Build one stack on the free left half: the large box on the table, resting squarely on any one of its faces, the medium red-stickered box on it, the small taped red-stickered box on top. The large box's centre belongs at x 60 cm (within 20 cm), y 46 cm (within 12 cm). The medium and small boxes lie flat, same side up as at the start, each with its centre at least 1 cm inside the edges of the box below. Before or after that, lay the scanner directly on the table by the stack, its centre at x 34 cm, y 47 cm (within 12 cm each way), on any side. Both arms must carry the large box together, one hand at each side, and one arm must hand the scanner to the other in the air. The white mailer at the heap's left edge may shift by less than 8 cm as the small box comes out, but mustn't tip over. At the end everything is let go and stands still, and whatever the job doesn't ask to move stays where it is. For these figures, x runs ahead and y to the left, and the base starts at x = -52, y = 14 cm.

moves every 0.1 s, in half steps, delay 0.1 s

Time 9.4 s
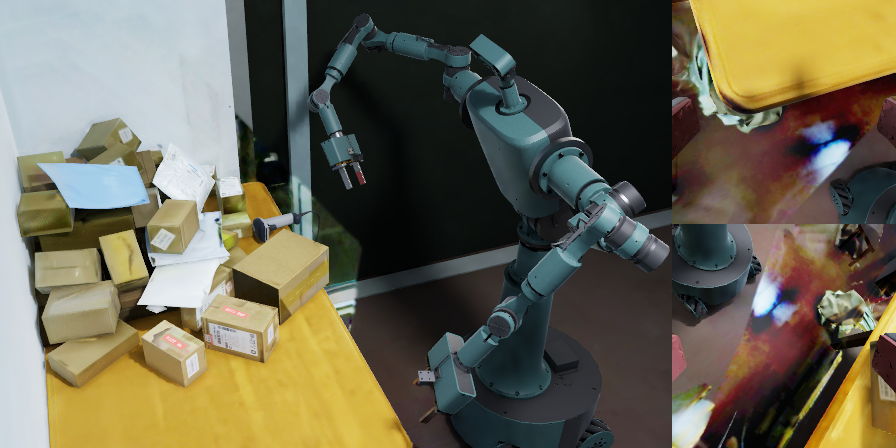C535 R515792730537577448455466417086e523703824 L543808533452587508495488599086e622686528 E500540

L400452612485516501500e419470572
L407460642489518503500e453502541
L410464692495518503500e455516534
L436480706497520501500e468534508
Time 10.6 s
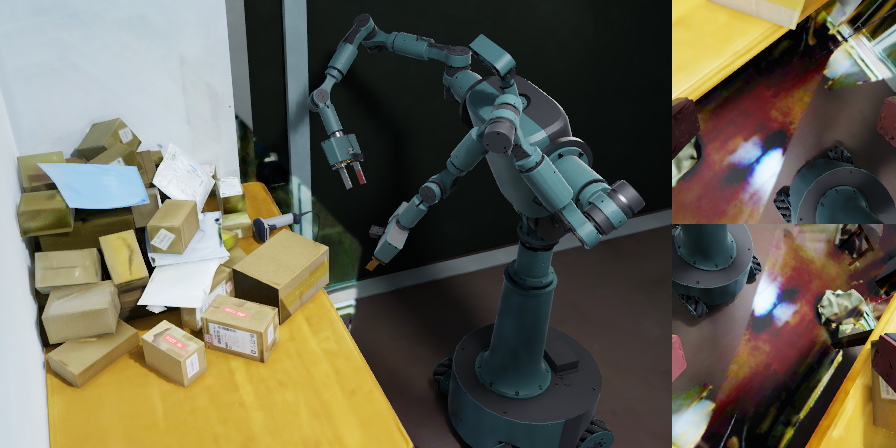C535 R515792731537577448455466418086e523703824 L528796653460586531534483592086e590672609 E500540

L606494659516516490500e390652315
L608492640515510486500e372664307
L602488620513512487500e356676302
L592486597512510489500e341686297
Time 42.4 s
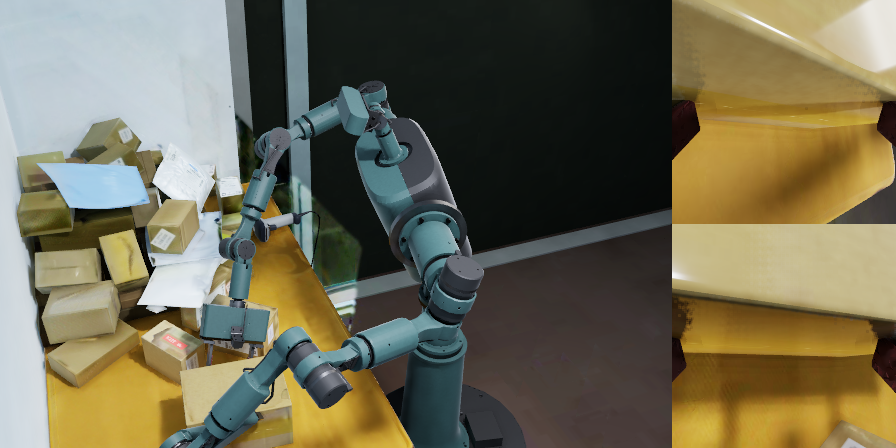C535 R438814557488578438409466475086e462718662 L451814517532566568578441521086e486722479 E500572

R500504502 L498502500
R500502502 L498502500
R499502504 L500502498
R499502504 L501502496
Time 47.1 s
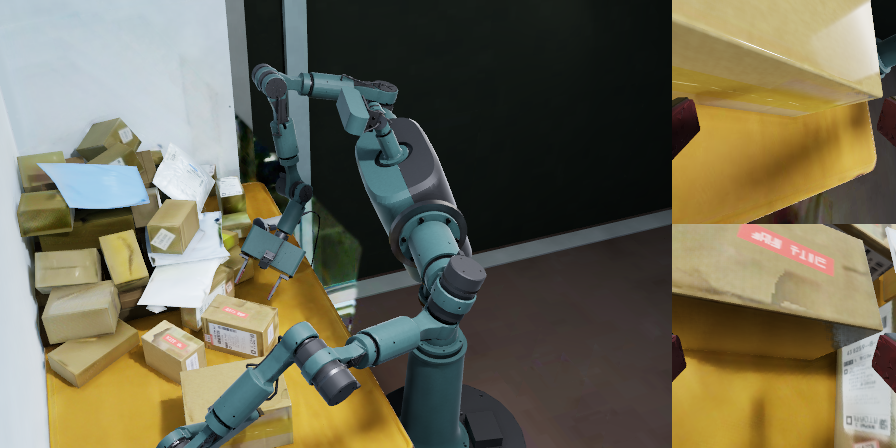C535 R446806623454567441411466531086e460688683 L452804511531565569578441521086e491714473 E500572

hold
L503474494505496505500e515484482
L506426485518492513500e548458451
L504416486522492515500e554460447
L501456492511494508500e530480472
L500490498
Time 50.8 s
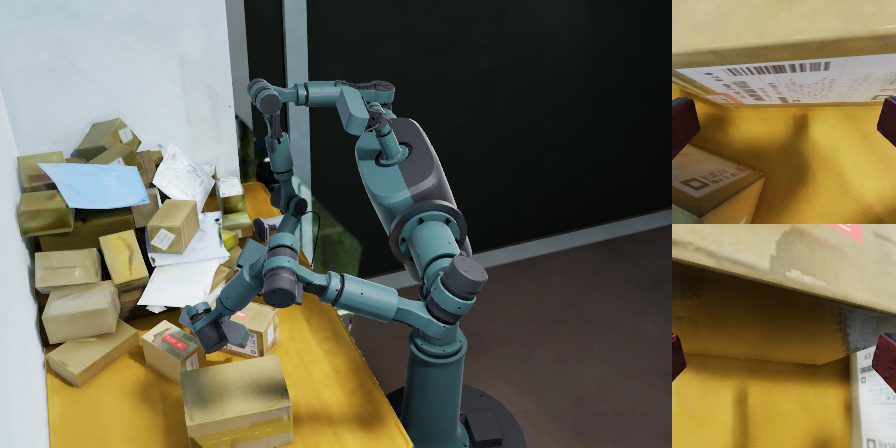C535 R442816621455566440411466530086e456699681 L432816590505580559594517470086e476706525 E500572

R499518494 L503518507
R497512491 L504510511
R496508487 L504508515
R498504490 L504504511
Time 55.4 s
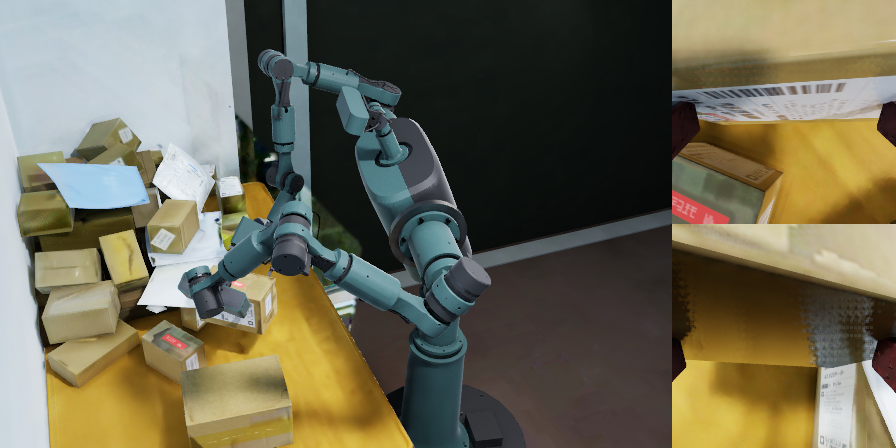C535 R441794617455568441411467530086e465677687 L433793593504581558593517469086e482688528 E500572

R501474496 L502474502
R499474490 L502476498
R500474486 L503474492
R500474484 L501472490
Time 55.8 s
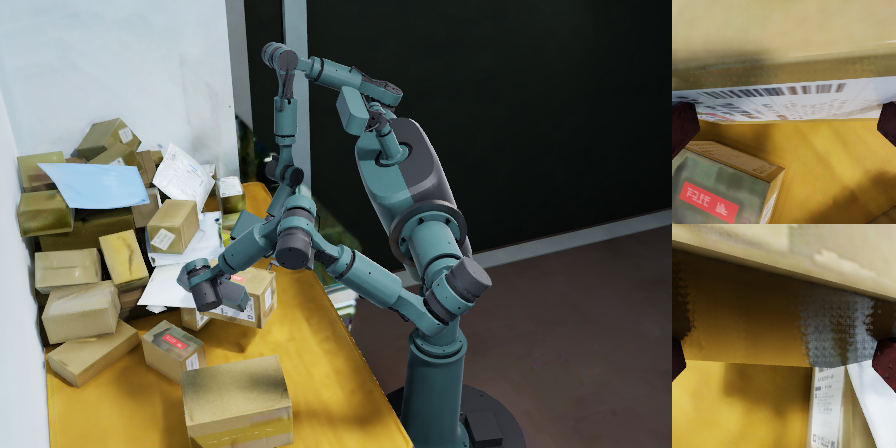C535 R441790617455567441411467530086e468673688 L433789592504581558593517469086e484685527 E500572

R500472484 L501472490
R500476486 L503478494
R499484482500496500500 L504484488502496500500
R500486476500492500500 L505486481502494500500
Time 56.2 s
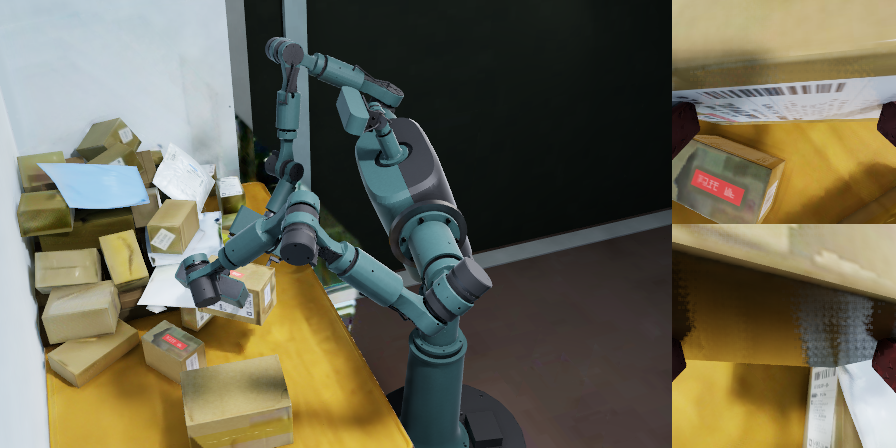C535 R441785614456568441410467530086e470670689 L433784589504581558594518470086e486682525 E500572

R500486472498492500500 L505486479502494500500
R500488474498494500500 L507486479500494500500
R499488478500494502500 L505488482500494500500
R500492476500494502500 L505492482502494498500
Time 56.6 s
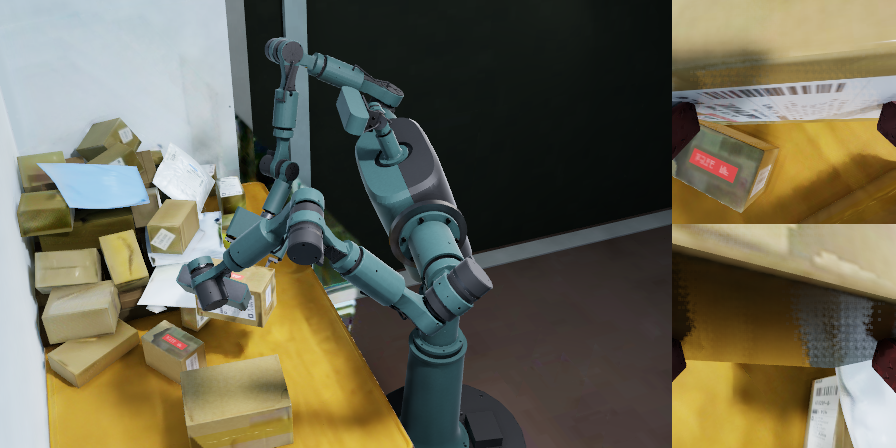C535 R441783609459568439409467525086e470670690 L434782584501581558595518474086e488678521 E500572

R500496474500492500500 L507496479502494498500
R500496470500492500500 L507496477500492500500
R500496470498492502500 L506494477500492500500
R500496476498494502500 L505494481502494498500
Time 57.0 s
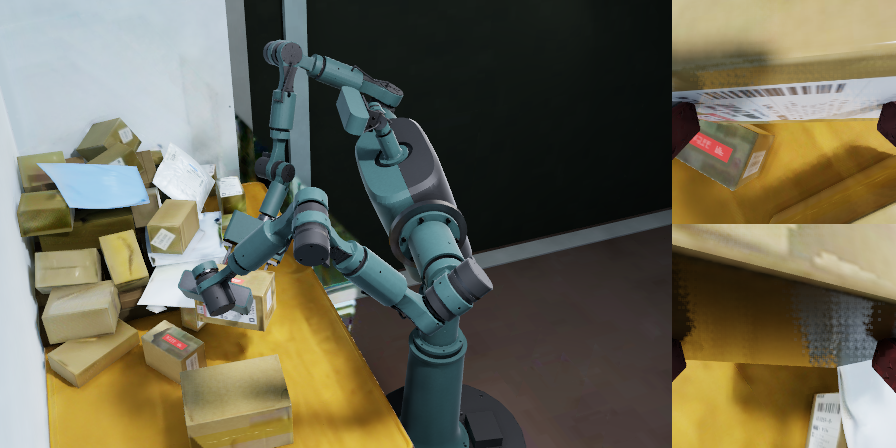C535 R441782604462568437408467521086e469671689 L435781579498581558596518479086e490676517 E500572

R500496476500494500500 L507496483502494498500
R500496472500492500500 L507496479502492500500
R500496470498492502500 L507496477502492500500
R500496470498492500500 L507496477500492498500
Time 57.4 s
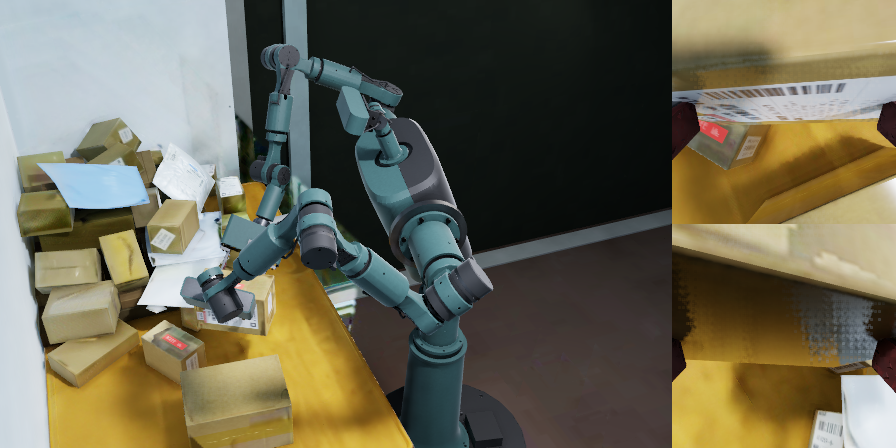C535 R441782599465568435407467516086e467673689 L436781574495581558597518484086e492674513 E500572

R500496476500492500500 L505496481500494498500
R500496474500492500500 L505496481502494500500
R500496470500492502500 L507498479502492500500
R500496470498492502500 L506496477502492500500
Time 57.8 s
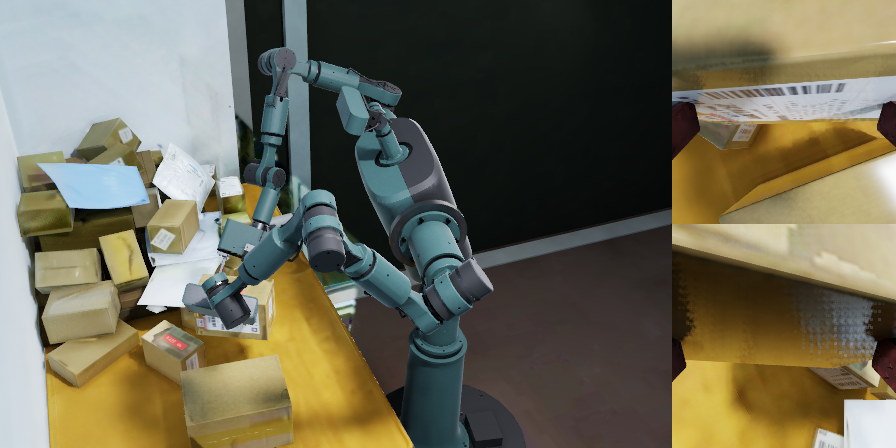C535 R440782594469568434406467511086e465676689 L437781568492581558598518489086e494672509 E500572

R500496470498492500500 L506496477500492498500
R500498476500494500500 L507496483500494498500
R500496474500494500500 L507498481502494500500
R500496470498492500500 L507498479502492500500
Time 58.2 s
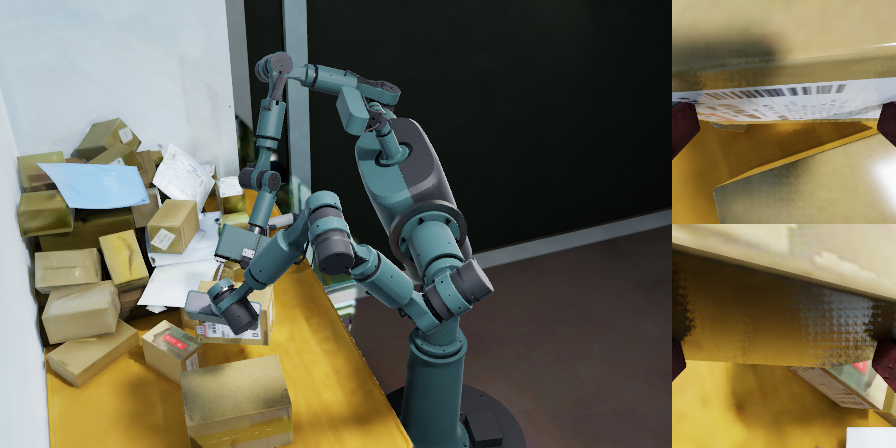C535 R440782588472568432406467505086e463679688 L439781562488581557598518495086e497670504 E500572

R500496470498492502500 L507496477502492498500
R500498470498492500500 L506496477502492498500
R500498474500494500500 L505496482502494498500
R500498474500494500500 L507496483500494500500
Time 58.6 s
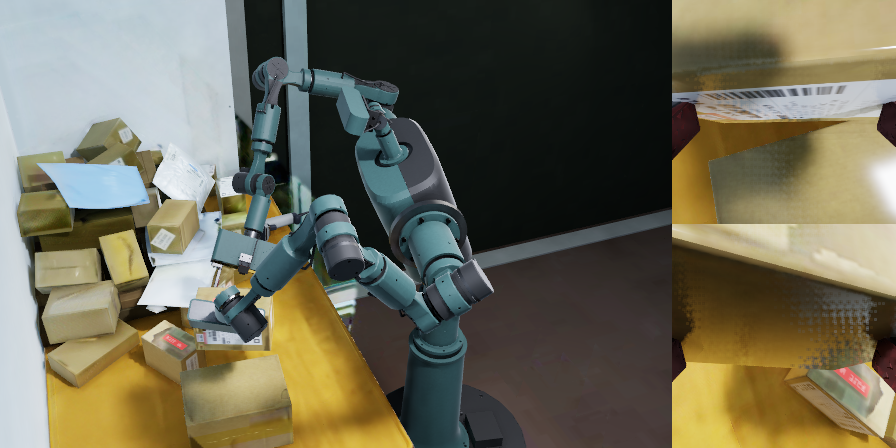C535 R440781582476568430406467500086e460683687 L439781557485581557598518500086e500669500 E500572

R502498470498492500500 L509498479500492500500
R500498470498492500500 L506498477502492500500
R500496470498492500500 L507498477502492498500
R502496474498494500500 L507496483502494498500
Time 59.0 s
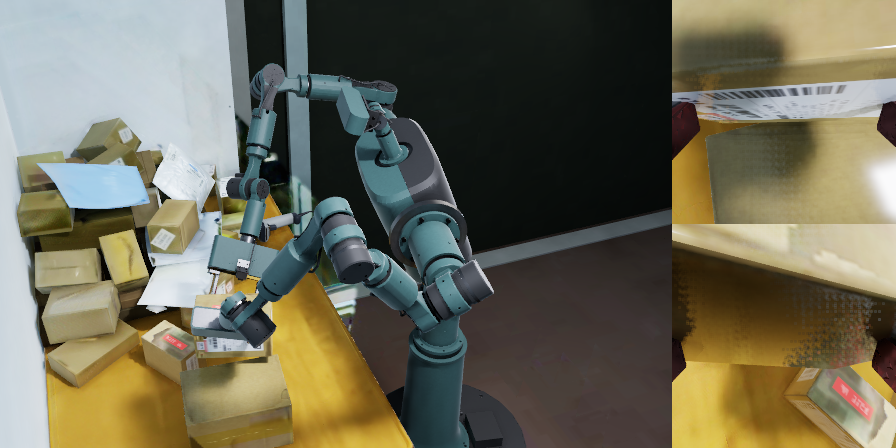C535 R440781577480568429406467495086e458687687 L441781552482581556598518505086e502668497 E500572

R500496472498494502500 L507496481502494500500
R500498470500492500500 L505498479502492500500
R501498468500492500500 L506498477502492498500
R502498470498492500500 L507498477500494498500
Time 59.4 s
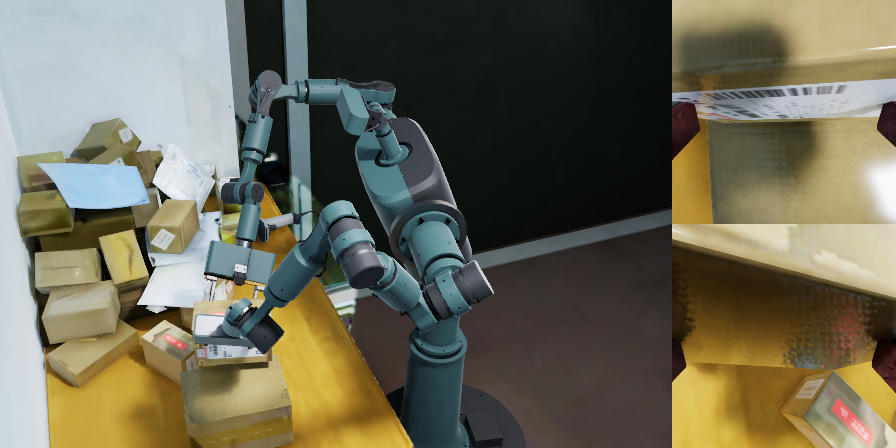C535 R439781572483568428406467490086e456692685 L442781546479581555598518510086e504667493 E500572

R502496472498494500500 L507498483500494498500
R500498474500494500500 L507498483502494500500
R500498470500492500500 L507496479502492500500
R501498468498492500500 L507496479502492500500
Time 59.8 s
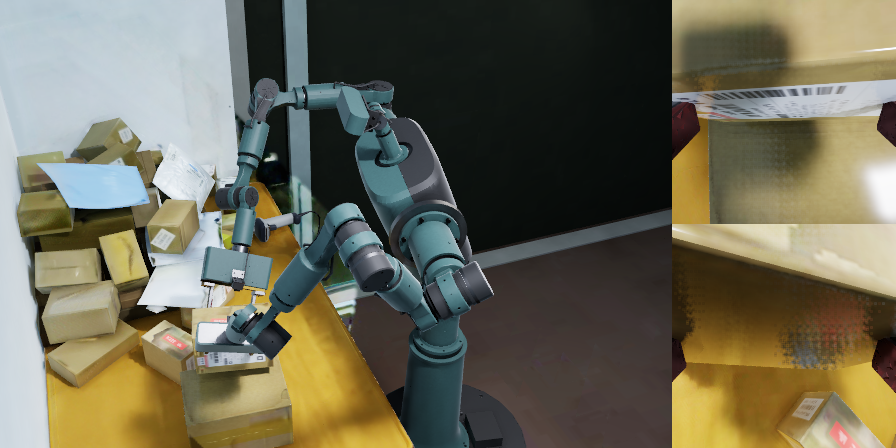C535 R439781566487568428407466485086e455697683 L443781541476581553597518515086e507667490 E500572

R500498470498494500500 L507498479502494498500
R504498474498494500500 L507498483502494498500
R502498474498494500500 L507498483
R500500472500494500500 L507500479502494500500
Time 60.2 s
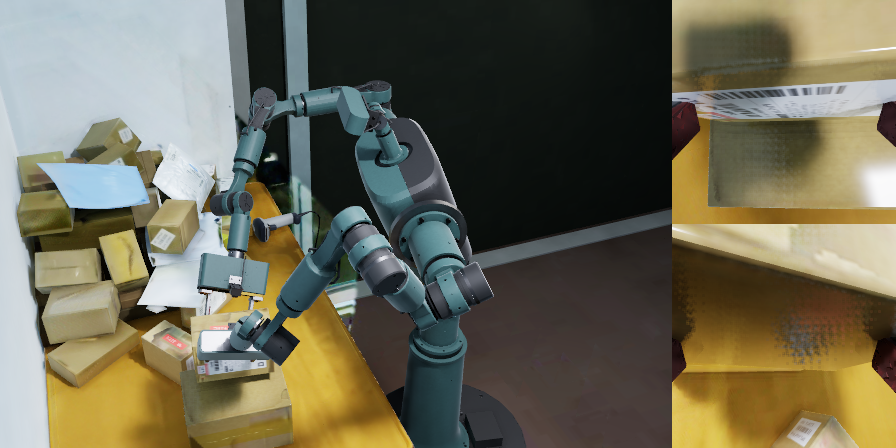C535 R439781561491567427408466481086e454702680 L444781536474581552596518520086e510666487 E500572

R500500470500494500500 L507500479502494500500
R503500468 L505498479502494500500
R502500474498496500500 L505498482
R504506476 L504506484
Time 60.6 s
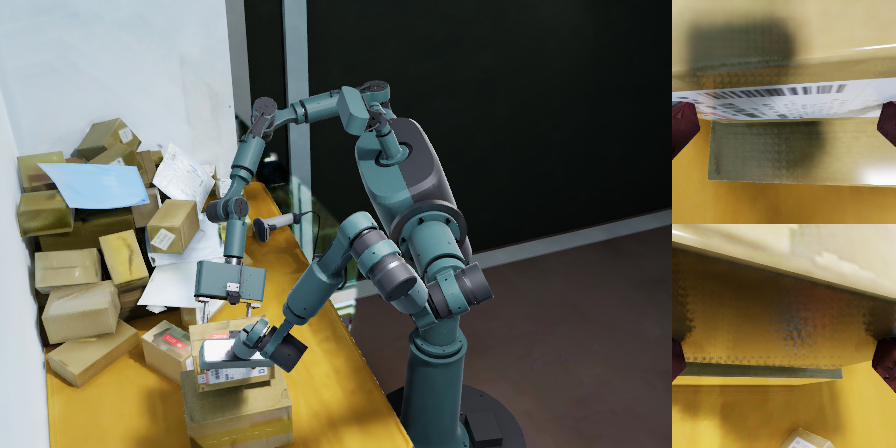C535 R439781555493567426409466477086e455707676 L445781530471581551595518525086e512666483 E500572

R504512474 L504514484
R504516476 L504514484
R506514477 L505514482
R505508481 L504510488
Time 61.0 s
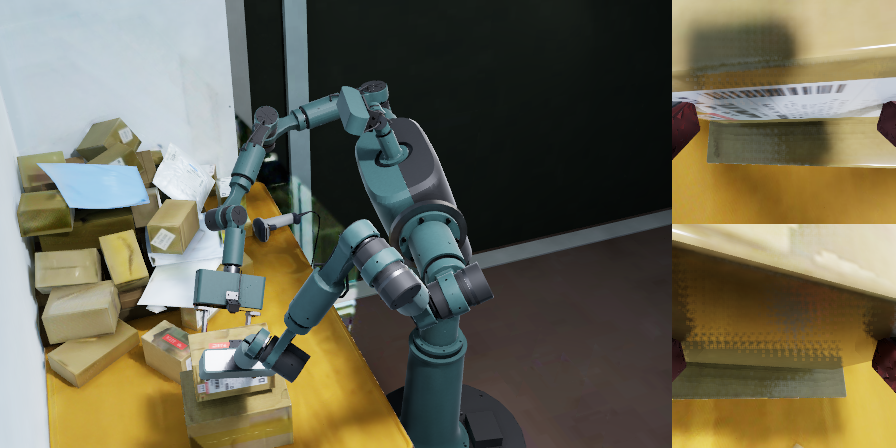C535 R439784550494567426409465476086e456711672 L445783525471581551595519525086e513668480 E500572

R503508490 L502510498
R500512498 L502512502
R500510500 L502510502
R502506500 L504508503
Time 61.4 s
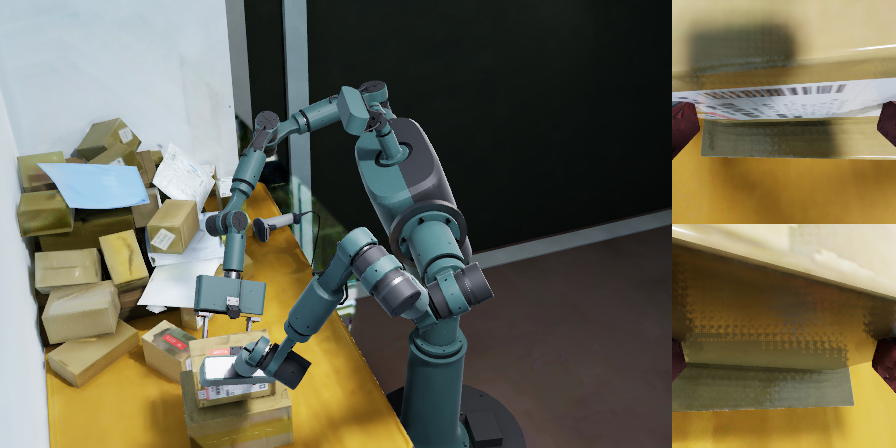C535 R439786549494567426409466476086e456713671 L446786524471581551595518525086e512670478 E500572

R500506500 L502506502
R500506500 L502506500
R500504502 L502504500
R500502502 L502502500
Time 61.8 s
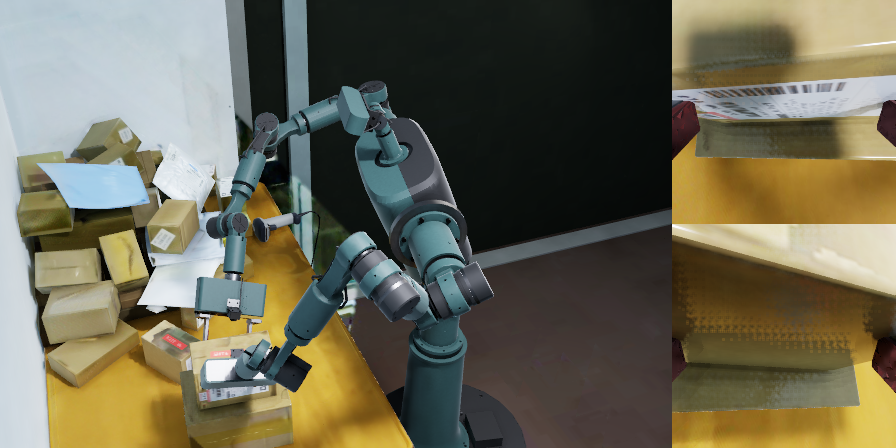C535 R440788549494567426409466476086e456714671 L446787524471581551595518525086e512671477 E500572

R500502502 L502502498
R500502502
R497498510 L503500490
R495496518 L505496482
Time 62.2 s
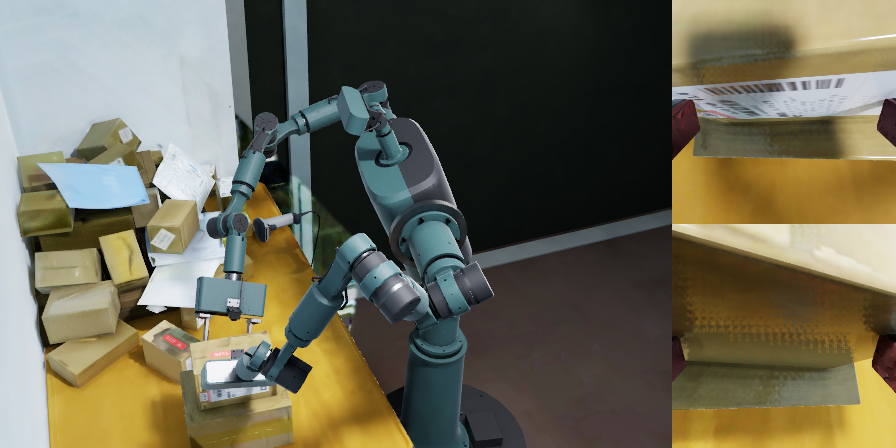C535 R440788550494566426409466476086e456714672 L446787524471580552595518525086e512671477 E500572

R498498512 L503498490
R497488510 L503490492
R496478512 L504480488
R496476512 L502476486
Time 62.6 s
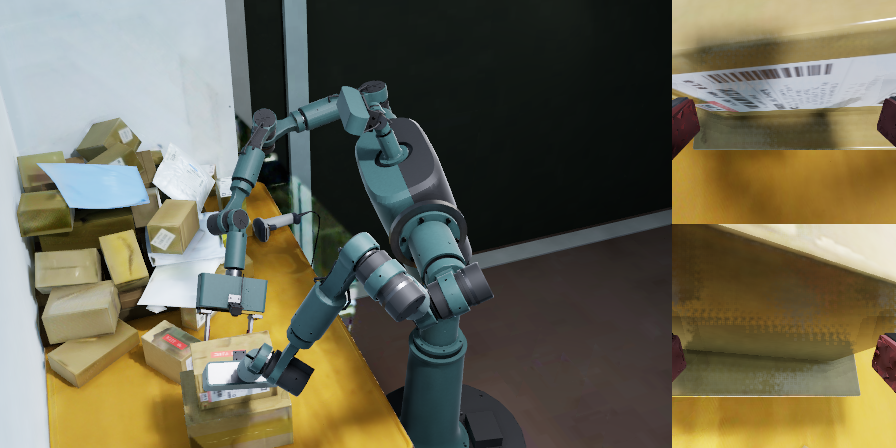C535 R440786552495566425409466476086e455712674 L448786522472580553595517525086e514670476 E500572

R497476510e503472507 L501474490
R497474508 L501474492
R497474508 L501474492
R497476508 L501474492
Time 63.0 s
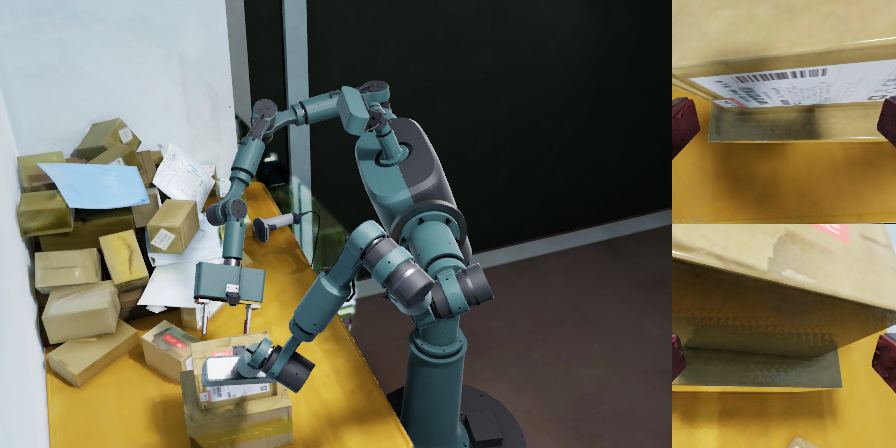C535 R439781554495566425409466476086e455707676 L448780520472580553595517525086e516666479 E500572

R499488504 L501486496
hold
hold
hold
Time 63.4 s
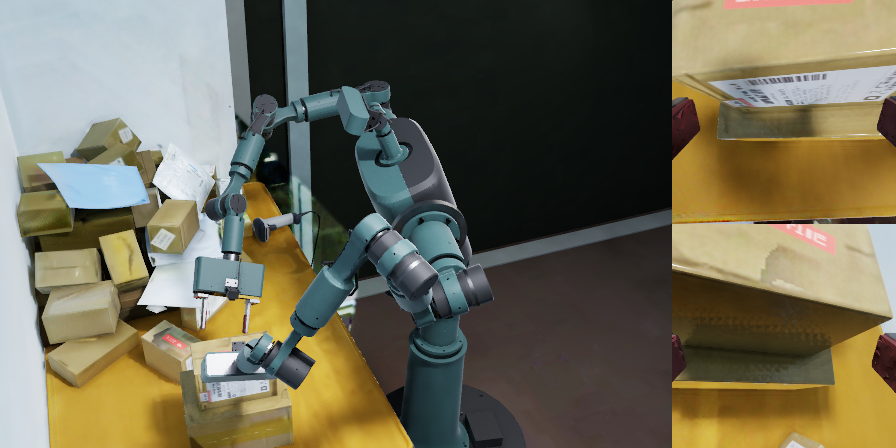C535 R439778555494566425409466476086e455704678 L448777519471580553595518525086e518664480 E500572

R497506508502502500500e500496502
R487520532507504505500e500484510
R476538567514504512500e501468522
R464552604520508517500e501454535
R451560640524512518500e506442543
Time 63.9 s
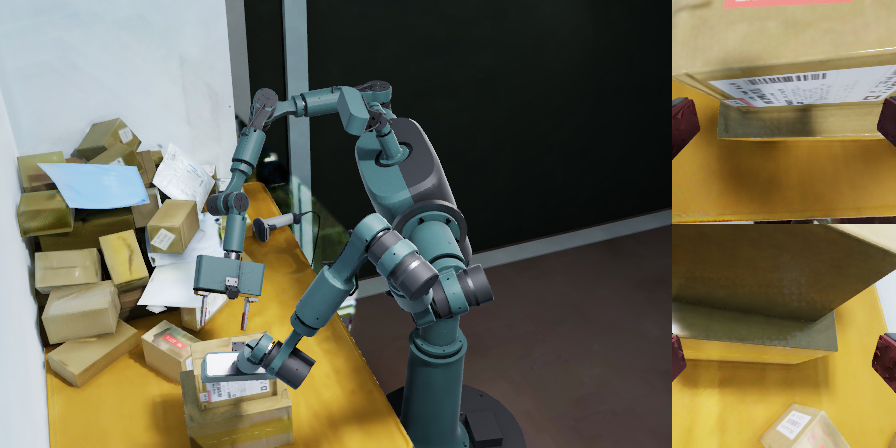C535 R435786568486573433410462477086e455698682 L448777519471580553595518525086e518664480 E500572

R443560677526516518500e510432552
R443554706524522514500e515428561
R451544733523522511500e522424568
R469530742519528505500e530426571
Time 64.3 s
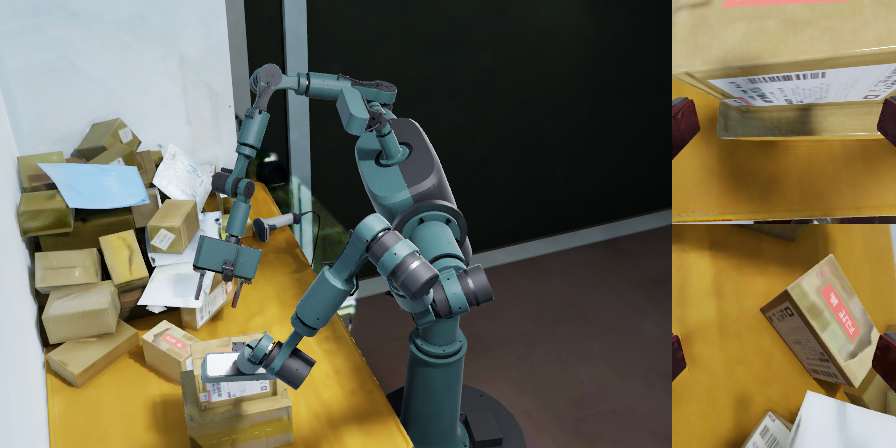C535 R425797605472580448412457481086e458685692 L448777519471580553595518525086e518664480 E500572

R490514741514534498500e536428572
R515502723507536491500e540436573
R537496696502534488500e540444567
R546490661498532490500e539454561
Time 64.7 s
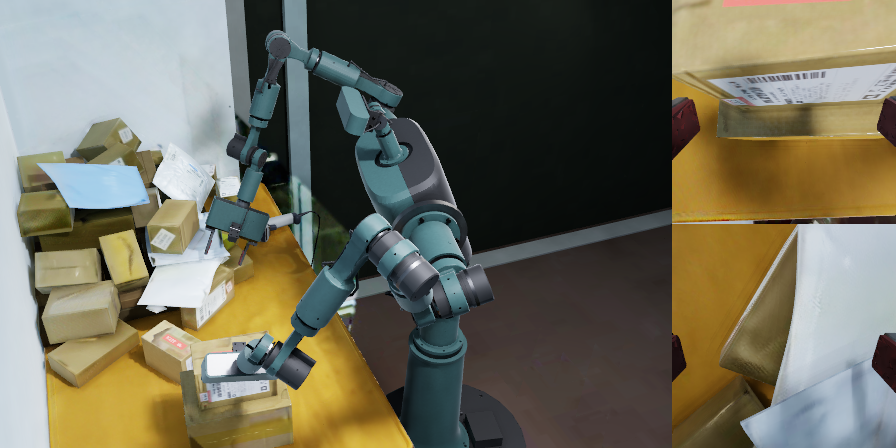C535 R425800655464586463408461501086e465671707 L448777519471580553595518525086e518664480 E500572

R552490621496528489500e535466552
R544490582493522491500e527476538
R528494545495512493500e515488522
R510498516e505496509
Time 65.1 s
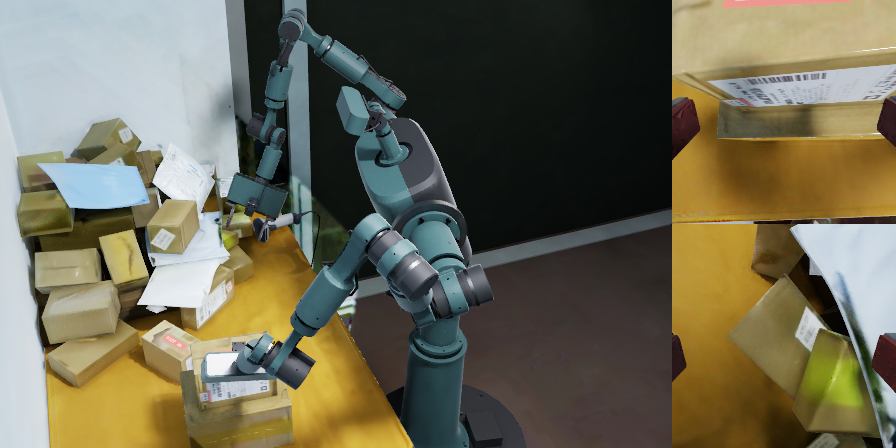C535 R436798679464588467407470520086e471664717 L448777519471580553595518525086e518664480 E500572

hold
hold
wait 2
R498504516498506500500e497502504
R493512562494520497500e493510531
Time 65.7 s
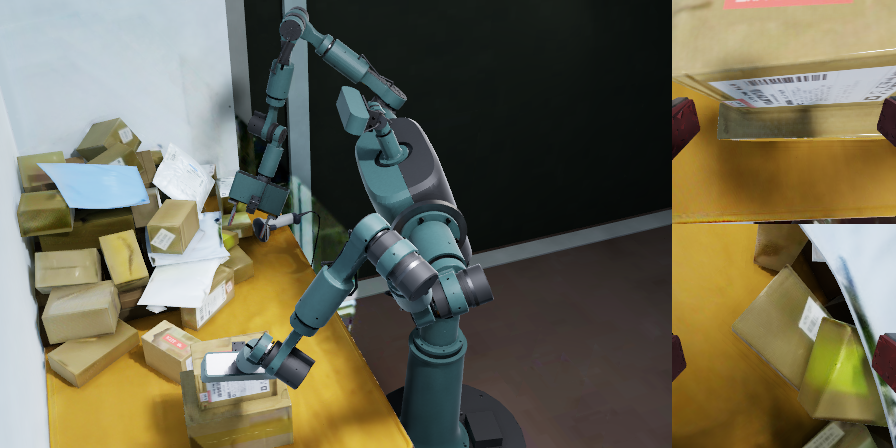C535 R435798680464587467407470522086e472664721 L448777519471580553595518524086e518664480 E500572

R493526616491536493500e491520572
R509540657486548488500e491532602
R536552675482556485500e498542619
R568560676482560483500e507550625
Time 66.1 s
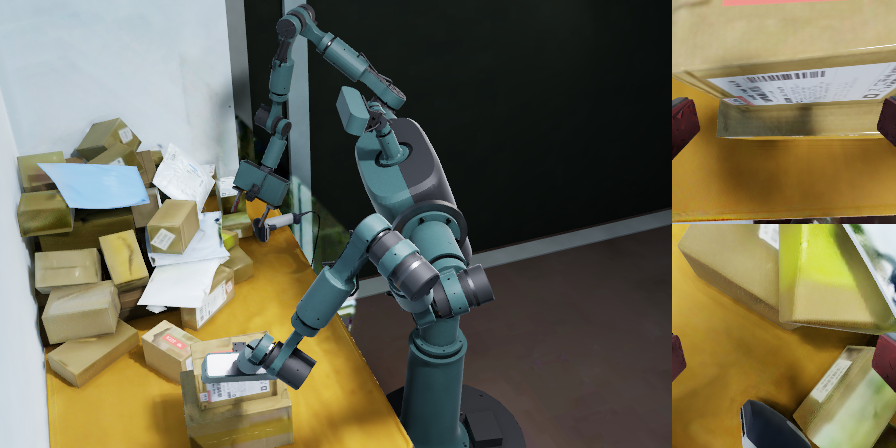C535 R436804706460587471416478550086e471668734 L448777519471580553595518525086e518664480 E500572

R593560660483558481500e518554618
R606556629482552483500e524552605
R596542589486540486500e524544579
R563526550491526491500e519526547
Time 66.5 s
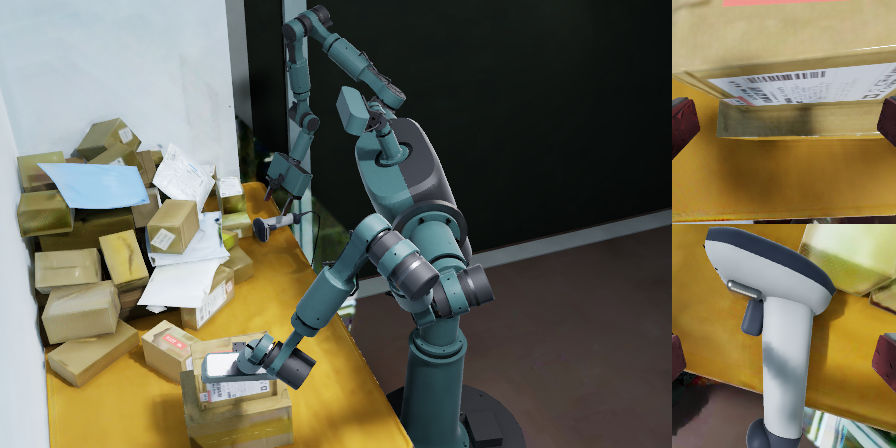C535 R458817740461589476444498583086e474679757 L448777519471580553595518525086e518664480 E500572

R524510518496510497500e507510517
R504502503
hold
hold
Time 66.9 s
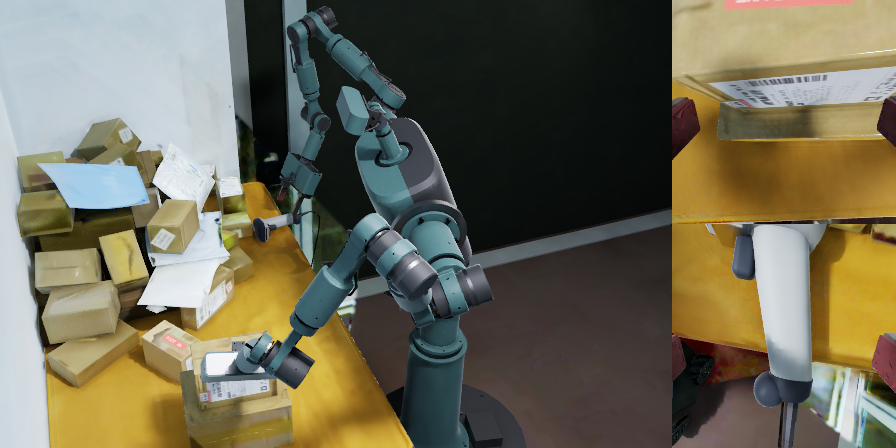C535 R461818742461589476448500586086e477682762 L448777519471580553595518524086e517664481 E500572

hold
L481494493496494501500e496494514
L434480480489484508500e489486535
L389460469483474518500e482480554
L375448469483468522500e481480562
L390448479487470520500e481484560
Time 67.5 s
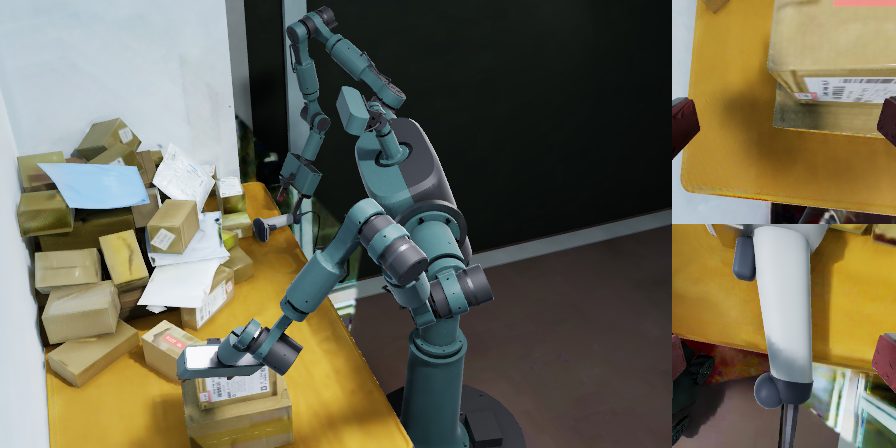C535 R461818742461589476448500585086e476682762 L431771514457581540589529536086e515661488 E500572

L431462490492482513500e488490541
L474486496497494506500e496496516
hold
hold
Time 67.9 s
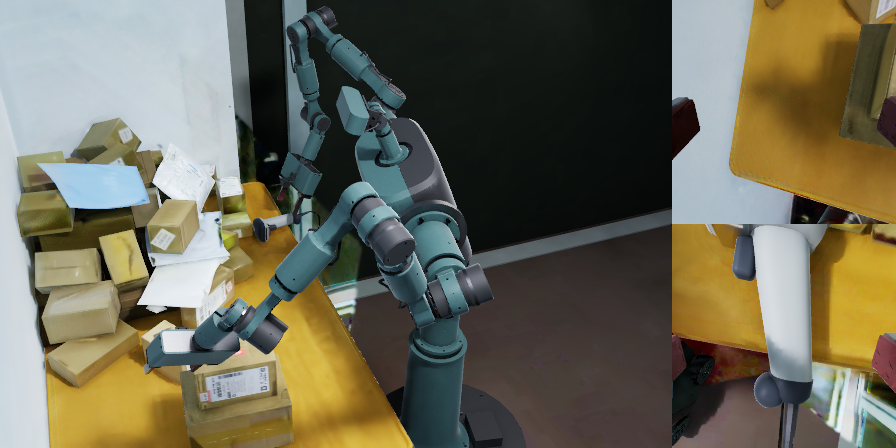C535 R461818742461589476448500586086e476682762 L418764512446578531581538544086e513659495 E500572

hold
hold
L491502503498500502500e495502505
L466504509495498505500e480510509
L437510519495494507500e463522515
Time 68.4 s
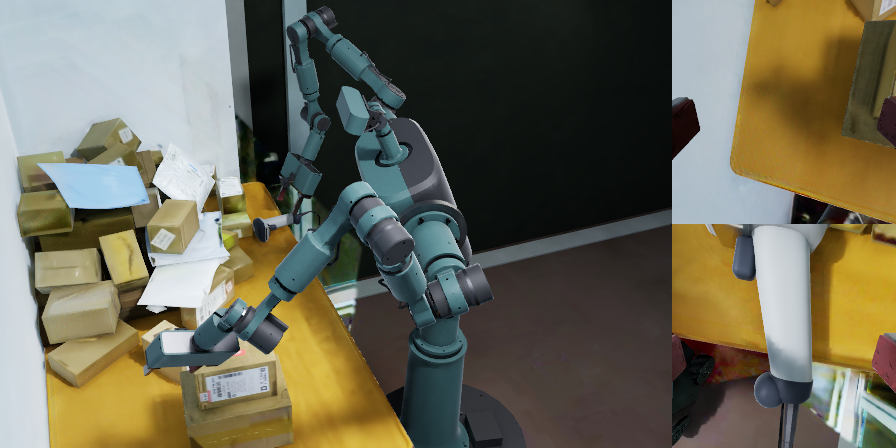C535 R461818742461589476448500585086e476682762 L417765512445578530580539545086e511660496 E500572

L416518534494490511500e446534522
L403528556496488512500e435548527
L403540580500486510500e426560531
L414554600505484505500e426572533
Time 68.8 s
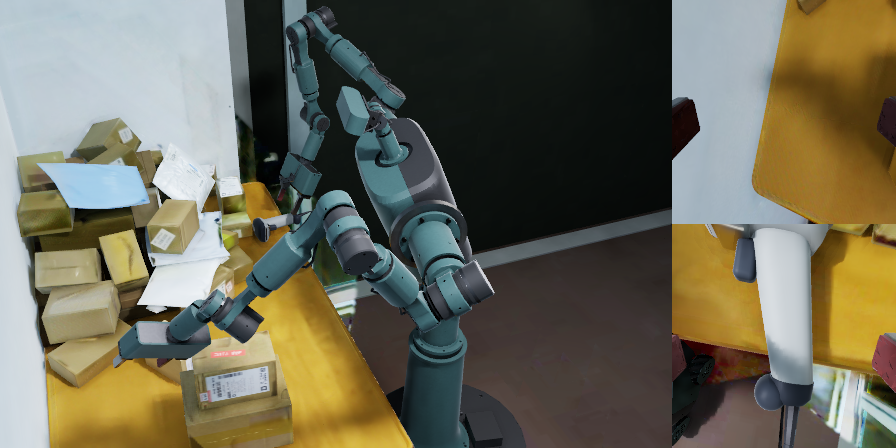C535 R460818742461589476448500585086e476682762 L398768521436574522573548549086e501668500 E500572

L435568620512480498500e428582534
L464588630516480490500e432590534
L493598637523478481500e439592539
L525608639527478472500e448594535
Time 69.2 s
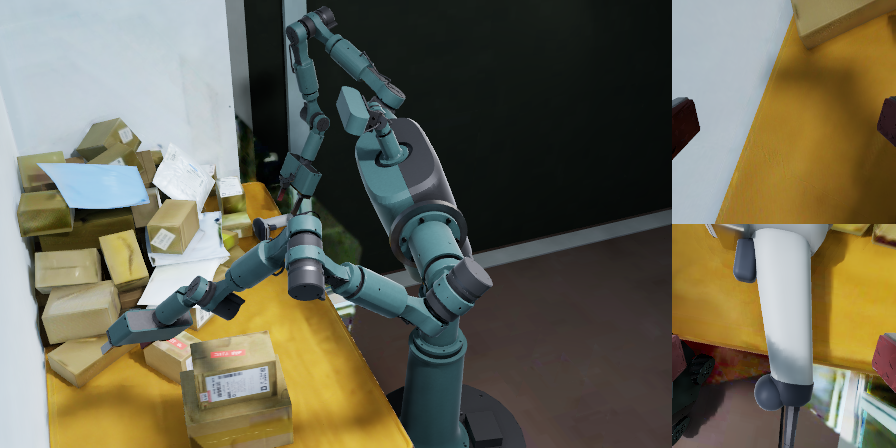C535 R460818742461589476448500585086e476682762 L385785550436574520565538566086e485688508 E500572

L549602633527478466500e459590530
L566594623526482461500e469584528
L569576604522486465500e479570521
L559554578518490472500e485552516
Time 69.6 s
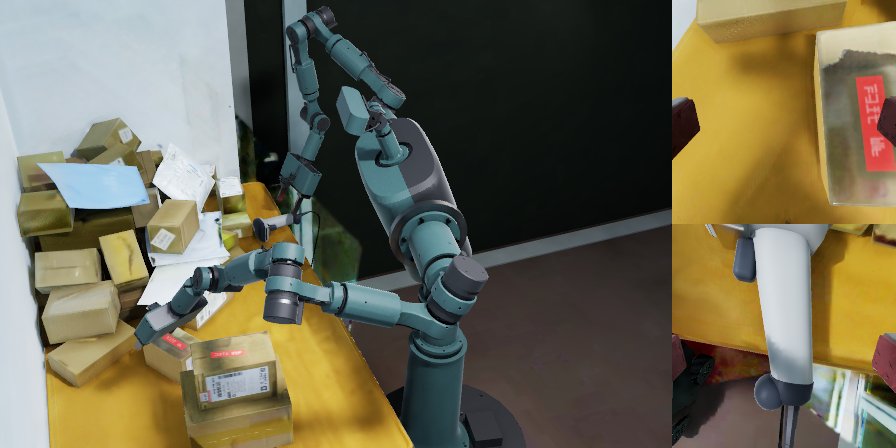C535 R460818742461589476448500585086e476682762 L395801573451583526561511579086e478703514 E500572

L539534546511496481500e493532509
L515512519503498492500e497514504
L504504503
hold
